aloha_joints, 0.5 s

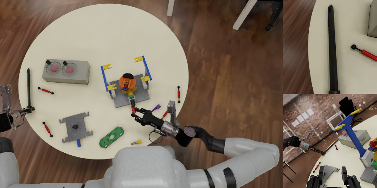R joints 24 61 -78 -123 74 -25 3, 317 8 193, 54 84 4, 70 -43 -56, 36. L joints -14 70 21 -64 -60 46 -17, 448 609 33, 48 4 -87, 9 -100 0, 37. Camera 63 -4 1176, 33 -2 -94, -11 -99 -2
[-0.241, 1.230, 0.360, -1.117, -1.049, 0.808, -0.296, 0.52, 0.418, 1.063, -1.359, -2.151, 1.284, -0.435, 0.059, 0.51]

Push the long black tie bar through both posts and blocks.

[-0.284, 1.199, 0.388, -1.078, -1.011, 0.801, -0.317, 0.53, 0.418, 1.063, -1.359, -2.151, 1.284, -0.435, 0.059, 0.52]
